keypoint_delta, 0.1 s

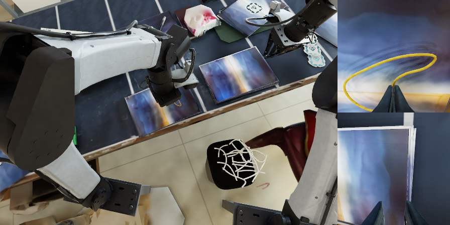R 273 506 385, -30 95 3, 91 27 33, 22. L -58 531 251, -1 100 -2, 45 -1 -89, 2. Camera 562, -8 93 36, 100 9 0

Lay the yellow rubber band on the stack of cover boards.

R500500500505502501496499499 L498481496499501506504501498
